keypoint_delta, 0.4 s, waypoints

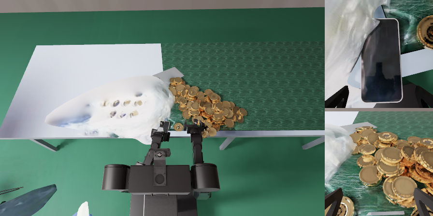R 203 1264 566, -2 36 93, 100 0 2, 99. L -28 1330 498, 13 86 50, 97 -1 -24, 90. Camera 1392, -1 88 47, 100 2 0

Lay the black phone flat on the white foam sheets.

R499502500 L508547523502500502492498500
